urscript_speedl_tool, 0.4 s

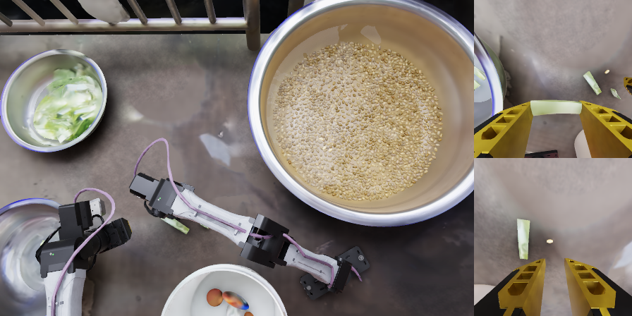R -233 1009 100, -9 99 5, 37 -2 93, 27. L -402 935 8, -3 98 18, 93 -4 37, 62. Camera 1083, -7 97 22, 100 7 0

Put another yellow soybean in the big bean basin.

speedl(in_tool([-0.006, -0.001, 0.000, -0.01, -0.03, 0.01]), a=5) # right
rq_move(178) # right
speedl(in_tool([0.000, 0.000, 0.000, 0.00, 0.00, 0.00]), a=5) # left
rq_move(99) # left
